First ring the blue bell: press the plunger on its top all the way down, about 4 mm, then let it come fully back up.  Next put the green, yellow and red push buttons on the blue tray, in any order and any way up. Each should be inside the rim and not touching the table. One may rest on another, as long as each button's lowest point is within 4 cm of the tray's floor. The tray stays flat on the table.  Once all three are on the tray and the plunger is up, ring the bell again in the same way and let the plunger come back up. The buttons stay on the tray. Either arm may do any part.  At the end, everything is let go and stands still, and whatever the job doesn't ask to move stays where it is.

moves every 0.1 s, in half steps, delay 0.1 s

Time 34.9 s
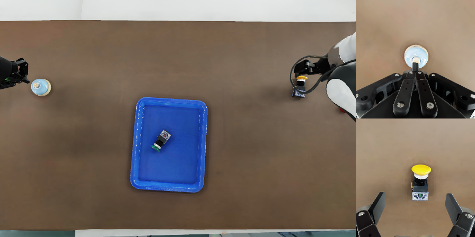C584 R617697303500600499599500483087e635604188 L372695299500600500572500569001e393597184

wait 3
R504510487
R507518477
R508534465
R509548457
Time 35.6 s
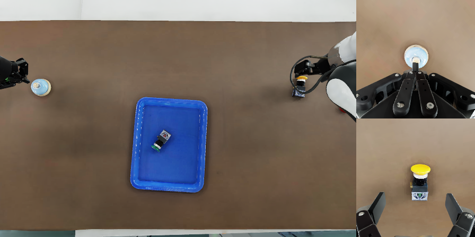C584 R618698302500600499599500483087e635604188 L372695299500600500572500569001e393597184

R509560461
R510566467
R507562477
R504556485
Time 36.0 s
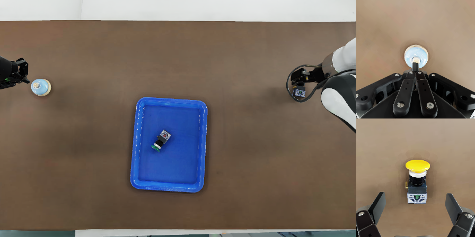C584 R619707298500600497598499483087e637605187 L372695299500600500572500569001e393597184

R501544492
R500534496
R500524498
R500516498
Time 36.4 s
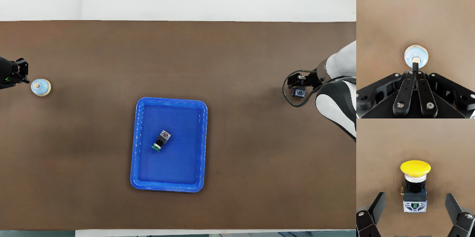C584 R619713297500600497599499483087e638606188 L372695299500600500572500569001e393597184

R498510498506502501460
R498506498506502499460
R500506498506500499460
R500504496504500500460
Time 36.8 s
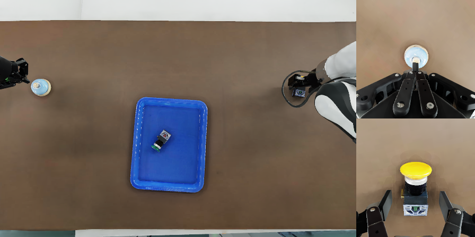C584 R619714297500600498598500482063e638606188 L372695299500600500572500569001e393597184

R500504496504500500460
R501502496504500500460
R503500496502500500462
R503500494502500500462
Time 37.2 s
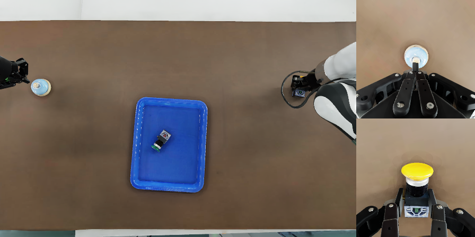C584 R619715297500600499598500482039e638606188 L372695299500600500572500569001e393597184

R503500494502500500462
R503500494
R503500494
R503502494
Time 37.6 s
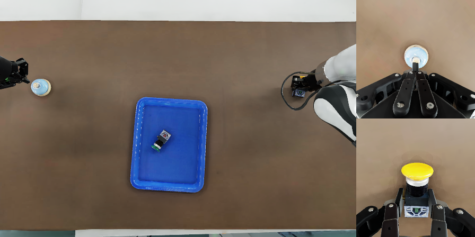C584 R619714297500600501598500482039e638605187 L372695299500600500572500569001e393597184

R503502494
R501476494
R501448494
R491414489
R474382487
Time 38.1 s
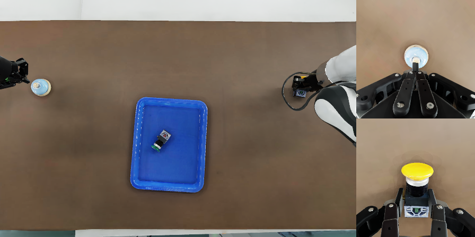C584 R620713297501600501598500482039e638604186 L372695299500600500572500569001e393597184

R470396488
R477424491
R483458494
R485480496497496504490
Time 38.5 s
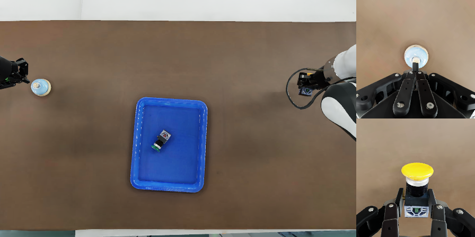C584 R618701296503600502598498481039e635599183 L372695299500600500572500569001e393597184

R485488496495496507490
R486488498495498507490
R488486501497498506490
R491486505
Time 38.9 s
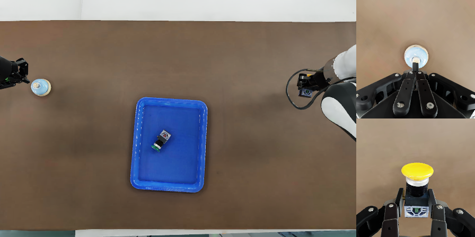C584 R617701295502600500598498481039e634599182 L372695299500600500572500569001e393597184

R495488507
R497494506
R499500504
R499504504
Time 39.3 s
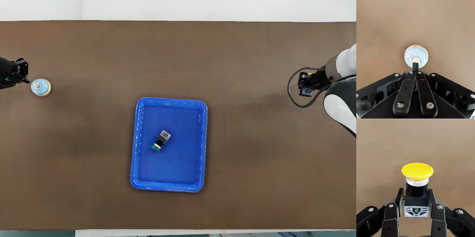C584 R616699295501600500598499482039e634598182 L372695299500600500572500569001e393597184

R498506502
R498506502
R498504502
R498504502
hold
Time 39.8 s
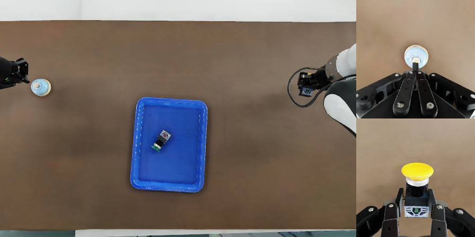C584 R616699295500600500598500482039e634599182 L372695299500600500572500569001e393597184

hold
hold
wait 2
R476488487
R454478473
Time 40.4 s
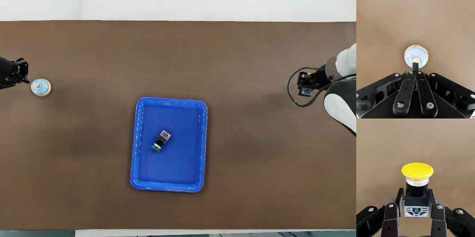C584 R616699295500600500598500482039e635599182 L372695299500600500572500569001e393597184

R432472458
R426472441
R435474433499504494490
R441480427501504490490
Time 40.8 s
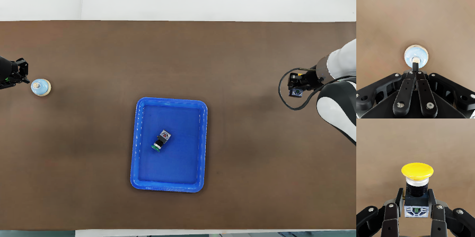C584 R604696293496600500599504484039e633597181 L372695299500600500572500569001e393597184

R442488427501504490490
R445494430503506490490
R441500433503506492490
R442502435505506491490
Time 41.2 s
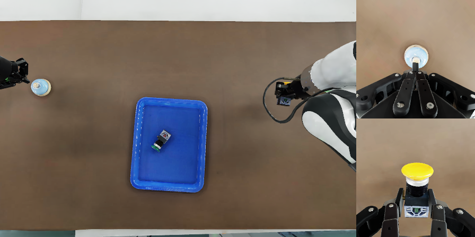C584 R592693285496600498599503485039e628592177 L372695299500600500572500569001e393597184

R446504438505506491490
R446504438505506491490
R444506436505508491490
R448506440505508491490
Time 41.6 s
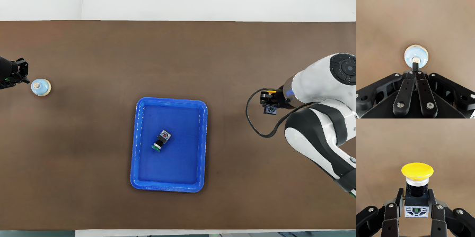C584 R580693277496600498599504485039e623588173 L372695299500600500572500569001e393597184

R448506440505508491490
R448506440505506489490
R451506444505506489490
R449508444505506489490
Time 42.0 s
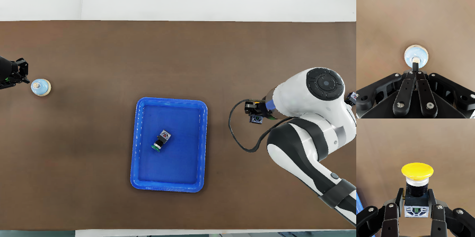C584 R569693270496600497599504485039e618586170 L372695299500600500572500569001e393597184

R447510444507508491490
R447510448507508491490
R447510448507508491490
R445510448507508489490
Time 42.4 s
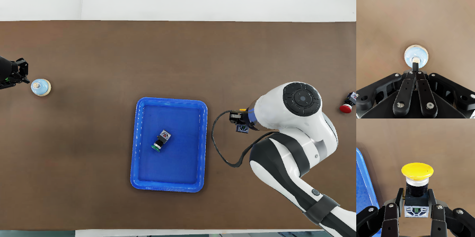C584 R557693262496600497599504485039e614584167 L372695299500600500572500569001e393597184

R447512450507506489490
R445512450507506489490
R443512451507506491490
R446512454507508491490
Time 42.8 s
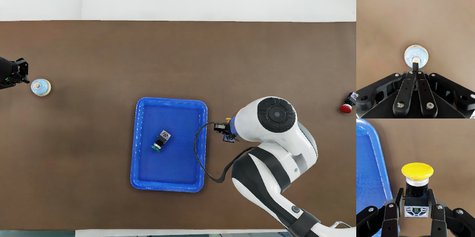C584 R544693254497600496599503486039e608582164 L372695299500600500572500569001e393597184

R444514455507508491490
R442514455507508493490
R444514457507506493490
R442514455507506493490
